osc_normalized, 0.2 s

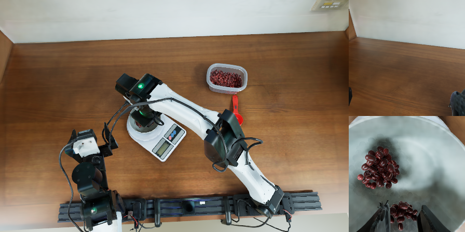R 304 134 89, 6 6 -100, 71 -70 0, 21. L 236 308 186, 96 25 -11, 25 -97 0, 95. Camera -15 51 864, 39 -1 -92, -4 -100 0

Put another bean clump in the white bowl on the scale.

[0.001, -0.002, -0.030, -0.007, 0.006, 0.000, 0.59, 0.000, 0.000, 0.000, 0.000, 0.000, 0.000, -1.00]
